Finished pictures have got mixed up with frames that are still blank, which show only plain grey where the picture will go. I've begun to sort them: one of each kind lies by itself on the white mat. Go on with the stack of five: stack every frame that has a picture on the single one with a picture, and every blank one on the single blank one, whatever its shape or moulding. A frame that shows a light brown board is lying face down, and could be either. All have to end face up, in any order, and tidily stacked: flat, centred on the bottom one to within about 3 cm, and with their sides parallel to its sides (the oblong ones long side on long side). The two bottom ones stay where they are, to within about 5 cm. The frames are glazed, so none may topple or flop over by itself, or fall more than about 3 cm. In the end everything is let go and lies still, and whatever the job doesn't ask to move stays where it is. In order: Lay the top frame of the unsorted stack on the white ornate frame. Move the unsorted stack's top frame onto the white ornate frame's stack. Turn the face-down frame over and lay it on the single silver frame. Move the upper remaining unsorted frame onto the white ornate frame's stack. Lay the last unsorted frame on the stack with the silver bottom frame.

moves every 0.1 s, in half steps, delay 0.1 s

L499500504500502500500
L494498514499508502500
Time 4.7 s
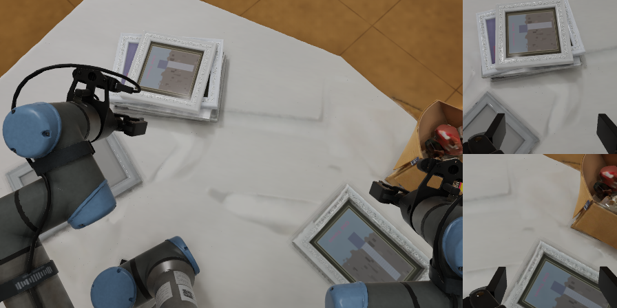C571 R590689291514588546596500472087 L440688334512587547595503470088

L484498533498516507500
L475498553496524509500
L470502571495532512500
L464506587496538514500
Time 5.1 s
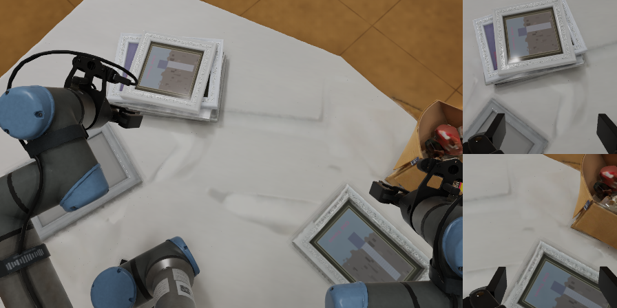C571 R590689291514588546596500472087 L436689342513589544590507458088

L460514602494544516500
L455524614494550516500
L454538625494554516500
L452552634494558516500
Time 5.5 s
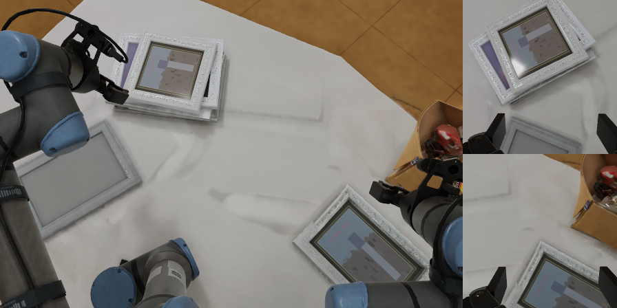C571 R590689291514588546596500472087 L429693361516592536573513432088

L454568641494560516500
L457584643496562516500
L460600640496562514500
L465610636497562511500
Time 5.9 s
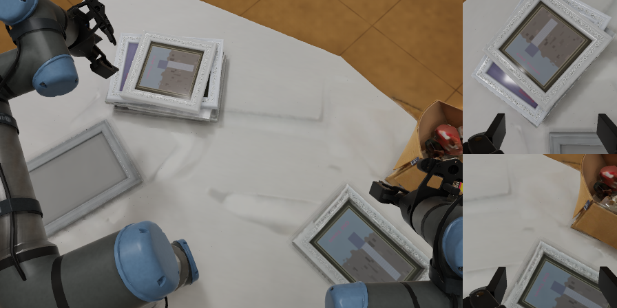C571 R590689291514588546596500472087 L421705384519594527545516412088

L471618628496560509500
L478624616496556507500
L483624602496552507500
L487618589497546505500
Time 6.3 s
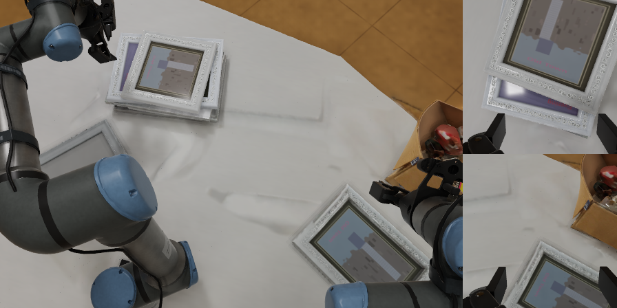C571 R590689291514588546596500472087 L416726406522596517509515402088

L492608575499542502500
L496592559499534502500
L497570542499526502500
L499544525501514502500
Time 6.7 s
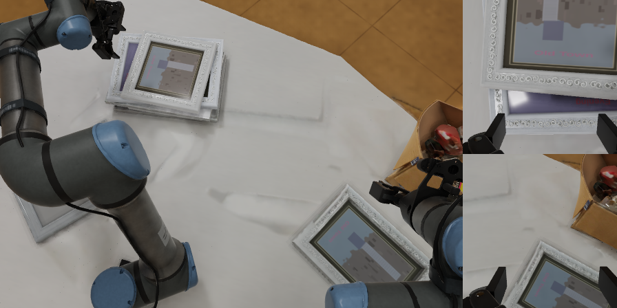C571 R590689291514588546596500472087 L414747420523597509482514403088

L499518513500506500500
L501504504
hold
hold
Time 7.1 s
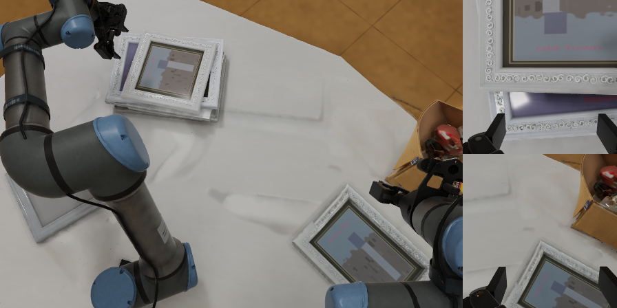C571 R590689291514588546596500472087 L414749421523597509480514403088

hold
R498498507500498500500
R489494528498490499500
R475486561495480495500
R460480594492470494500
R443480624492460492500
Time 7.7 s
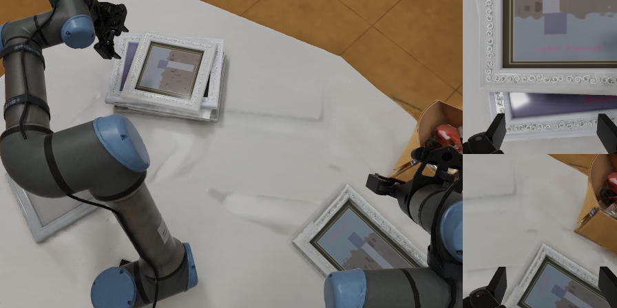C571 R586688300511589544598497482087 L414749421523597509480514403088

R426486651491452490500
R408496675489444489500
R390510693488438487500
R372530706488434487500
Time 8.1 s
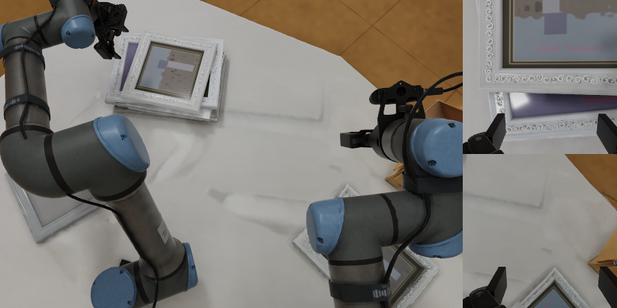C571 R573686325504591541599491510087 L414749421523597509480514403088

R353552711490430486500
R338574709490428488500
R325596700490426488500
R319616685491428490500
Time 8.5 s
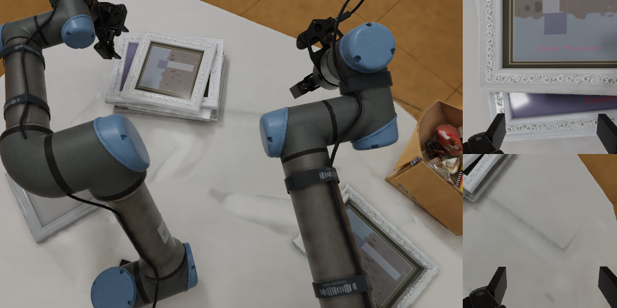C571 R547696363495594534584485553087 L414749421523597509480514403088

R316632665492430492500
R318644644494434493500
R326648621494438493500
R342646596496446493500
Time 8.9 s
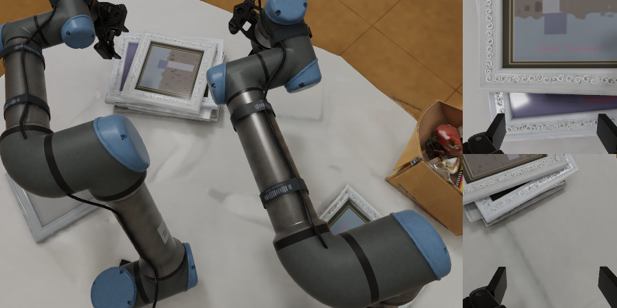C571 R514721392487596525553485584087 L414749421523597509480514403088

R361634574496452495500
R386616553497460497500
R415588536498470499500
R448556521500482500500
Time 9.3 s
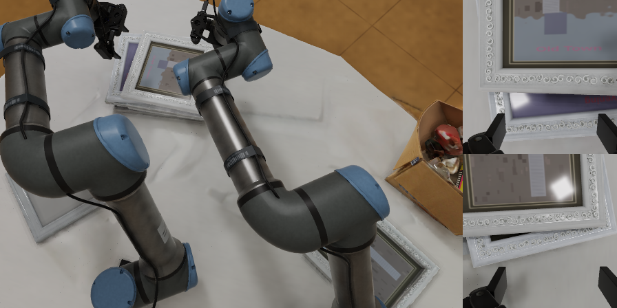C571 R490744405483597518526486596087 L414749421523597509480514403088

R475526509500492500500
R492506502
hold
hold
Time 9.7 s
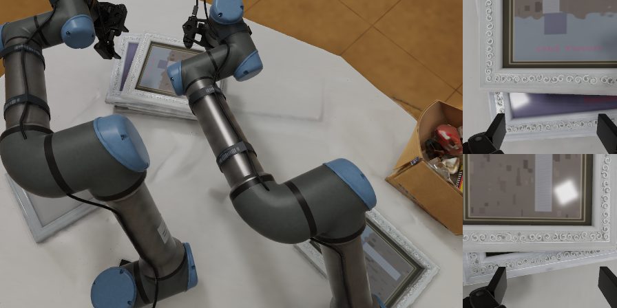C571 R485749407483597517520486597087 L414749421523597509480514403088

hold
R498510494499500498460 L499512496500500500460
R501522487499502498460 L498522492501500502460
R503530482499502498460 L497528488501500502460
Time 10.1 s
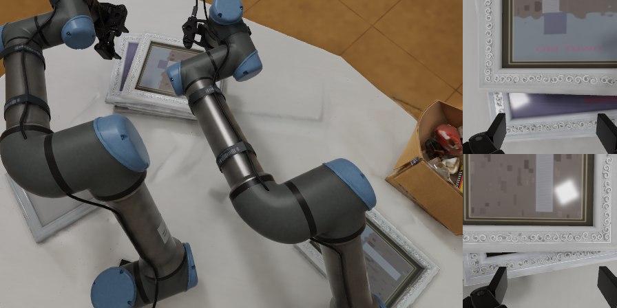C571 R485751406483597517520487597070 L415751421523597509479514403071

R504524484501502498460 L494526487501500504460
R502524485501500496460 L495522489501500504460
R502524485499502496460 L492524488501500504460
R503524482499502498471 L493522490501500504470
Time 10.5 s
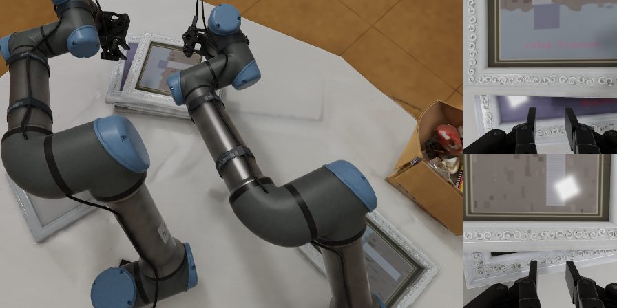C571 R486756403486598517521486597015 L414757419521597509479513403016

R501520489500502500486 L495520491502500501485
R500518494502500499495 L496514495502500501495
R498514499 L499512498
R498520499 L500510500
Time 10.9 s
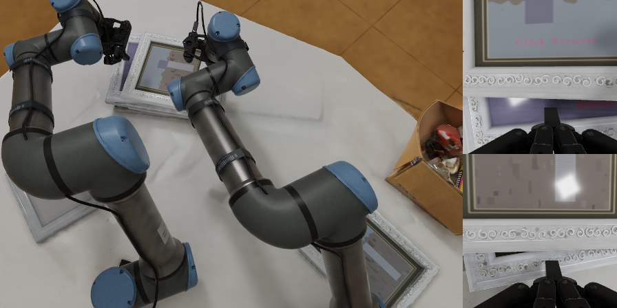C571 R486759402486597517521486597001 L414760417520597509479514403001

R498516501 L500512500
R498520501 L502516499
R498518501 L502516499
R498520501 L502516499
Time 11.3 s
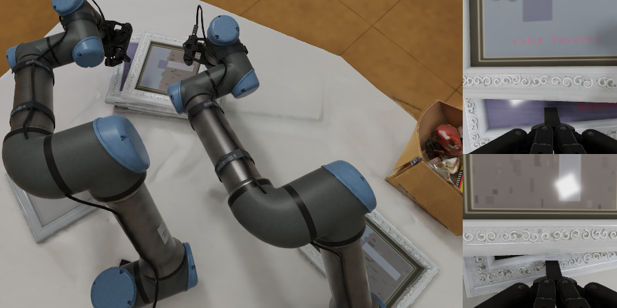C571 R486762402486597517521486597001 L414763417520597510479514403001

R498518501 L502516499
R498520501 L502518499
R492512502 L506510498
R490508501 L510504497
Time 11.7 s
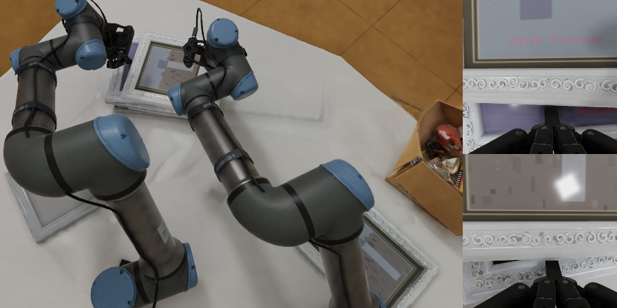C571 R485765402486597517521486597001 L414765417520597510479514403001

R490502501 L510500497
R492500500 L506498498
R490498501 L508496498
R488498501 L510496499
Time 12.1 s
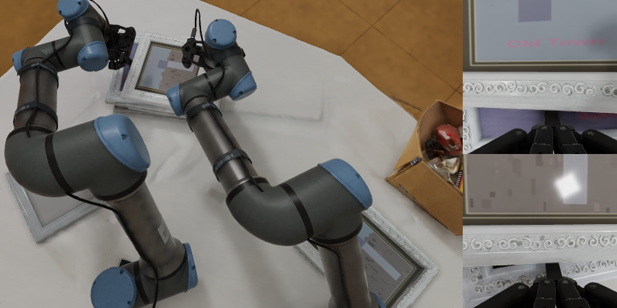C571 R484766402486598517522486597001 L415766417520598510479514403001

R485496500501498502500 L512496499499502498500
R485488500 L512488499
R485480500 L512480499
R485472500 L512474499
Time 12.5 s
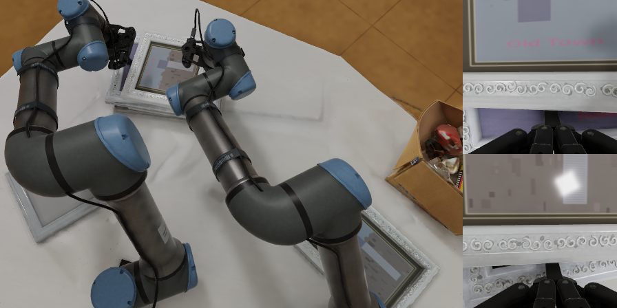C571 R484765402487598517521486597001 L415765417520598509478514403001

R485466500 L513470501
R485472500 L513478501
R485482500 L513486501
R485490500 L512494499
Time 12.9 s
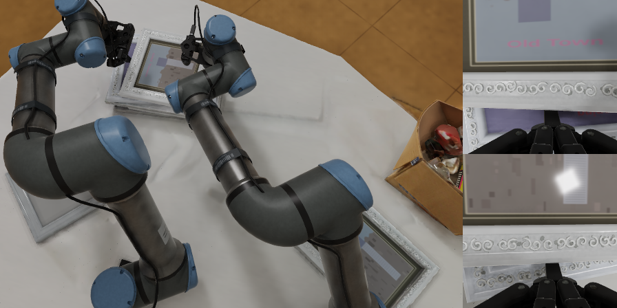C571 R484762402487598517521486597001 L415762417520598509478514403001

R485490500 L512494499
R485490500 L513494501
R485490500 L513494501
R485490500 L513494501
R485490500 L512496499
R485490500 L512496499
R503474481501500504500 L529480486
R521458463501502504500 L548464470499504498500
R536446449501504504500 L562450460499506498500
R536446449503506503500 L562450460499508498500
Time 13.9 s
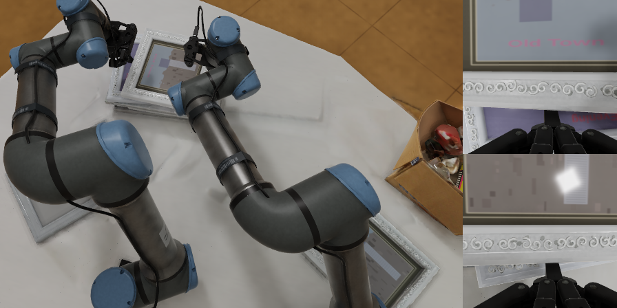C571 R488759398487598516523487597001 L419759414520598509478514404001

R526460460 L551464467499506498500
R517472470 L541476474
R511482480 L534486480499504498500
R511482478501502502500 L534486480
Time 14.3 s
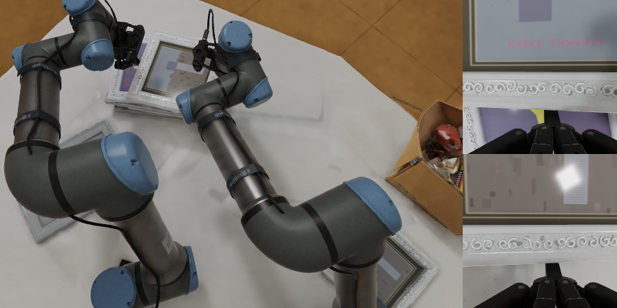C571 R495753390487598517525486596001 L426753408520598508475513404001

R511482478 L534486480
R511482478 L534486480501502498500
R510488476503502503500 L534490480
R511492478 L534494480501504498500
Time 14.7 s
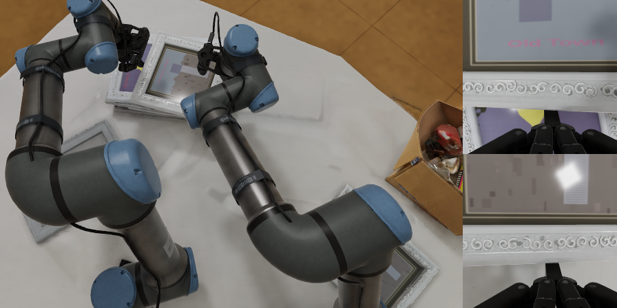C571 R498751386487598517527487595001 L430752405520598508473514405001

R513496478 L536498480
R513494478501502502500 L536498480499504498500
R513496478 L536500480
R513496478 L536498480499504498500
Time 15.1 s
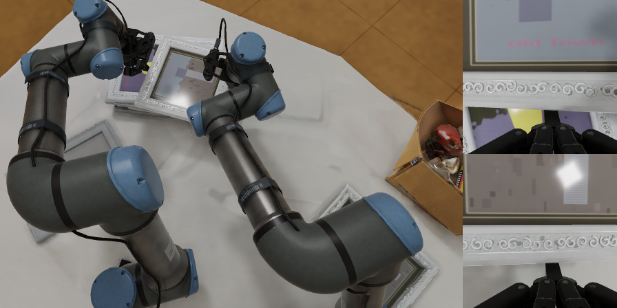C571 R502752382487598518528487595001 L434752402521598508472514405001

R513496478 L534500480
R511496478503502503500 L534498480499504498500
R511496478 L533500478
R513496478 L535500478501504498500
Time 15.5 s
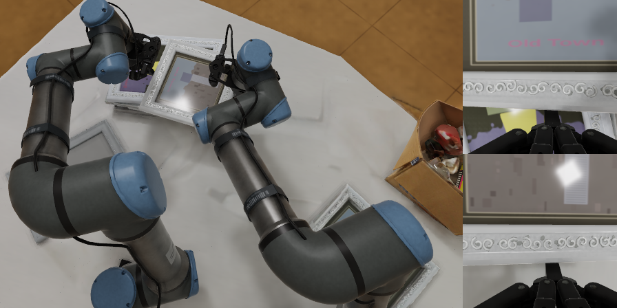C571 R506753377488598518529487595001 L438753399521598507471513405001

R513496478502502501500 L535500478
R513496478 L536500480501504498500
R513496478 L536498480
R513496480501502504500 L535500478499504498500
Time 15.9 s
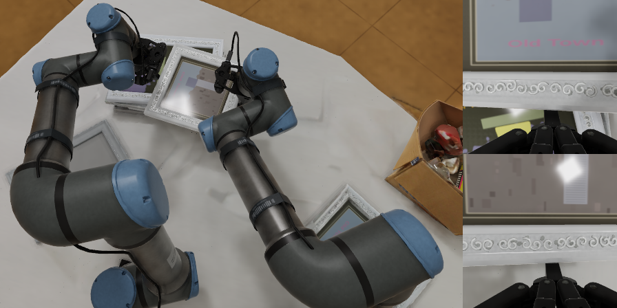C571 R510753372488598518531486594001 L443754395521597507469514406001

R511496480 L532498481
R511496480 L532500481
R511496478 L532500481499504498500
R513498478502502501500 L533500478
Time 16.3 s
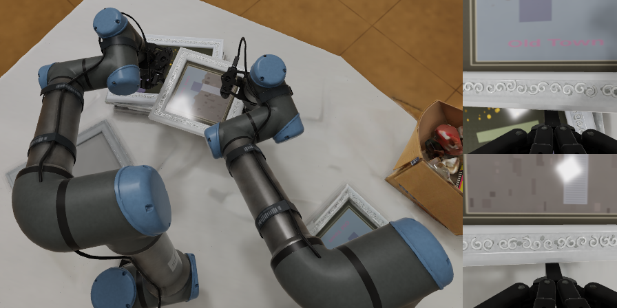C571 R513754369488598518532487594001 L446754392521597507468514406001

R513498478 L533500478
R513496480 L533500478502504499499
R513496480501502504500 L533500478
R511496480 L533500478
